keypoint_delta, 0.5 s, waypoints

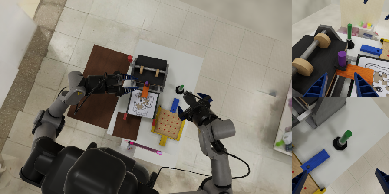R 204 1094 176, -17 82 54, 82 -19 54, 102. L -56 1105 267, 93 34 11, 11 0 -99, 40. Camera 1245, 0 98 18, 100 0 0

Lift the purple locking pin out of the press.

R501497503508512464492517487 L505501502498500498503500489
